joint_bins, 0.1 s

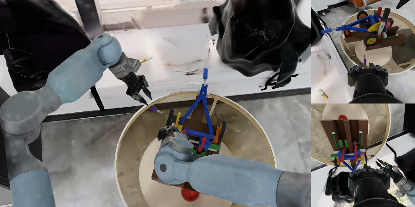R joints -117 -81 89 114 -11 -17 -49, 464 97 260, 57 20 -80, -14 98 15, 3. L joints -22 -47 66 -53 -32 -3 73, 578 235 118, -5 -50 -86, -100 9 0, 28. Camera 129 17 1232, 37 15 -92, 39 -92 0

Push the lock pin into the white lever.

128 128 128 128 128 128 128 5 129 127 128 129 128 128 127 70
